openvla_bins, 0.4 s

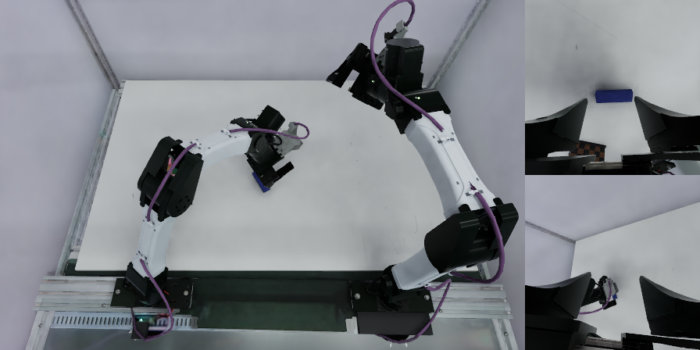R 205 -223 830, -27 -52 81, 85 27 45, 92. L 5 -8 1041, 32 30 90, 49 76 -43, 91. Camera 945, -1 -49 -87

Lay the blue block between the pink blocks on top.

128 128 128 128 128 128 255 128 129 128 128 128 128 255
